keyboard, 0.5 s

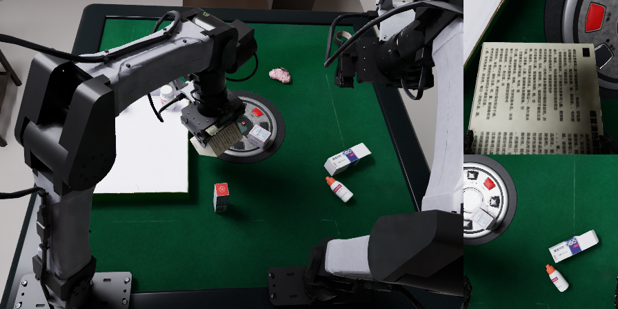R 258 405 411, -1 89 46, 100 0 3, 94. L 9 582 405, 9 99 -4, 75 -4 66, 64. Camera 704, 6 85 52, 100 -7 0

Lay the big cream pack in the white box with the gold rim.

L> a68 f15 w19 i14 q4 j13 x2
